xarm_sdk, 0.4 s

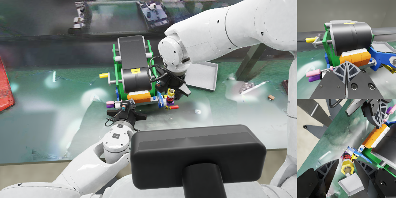R 419 -62 204, -2 2 -100, 77 64 -1, 43. L 432 95 136, 89 -16 -42, -18 -98 0, 0. Camera 11 48 872, 50 -3 -87, -5 -100 0
right.set_servo_cartesian([419.1, -62.5, 204.1, -179.6, -1.5, 129.9])
right.set_gripper_position(406)
left.set_servo_cartesian([431.5, 94.7, 135.6, -179.3, -65.2, -10.8])
left.set_gripper_position(0)

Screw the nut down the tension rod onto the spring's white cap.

right.set_servo_cartesian([418.7, -62.7, 205.1, -180.8, -1.4, 179.4])
right.set_gripper_position(417)
left.set_servo_cartesian([431.4, 94.5, 135.4, -179.3, -65.2, -10.8])
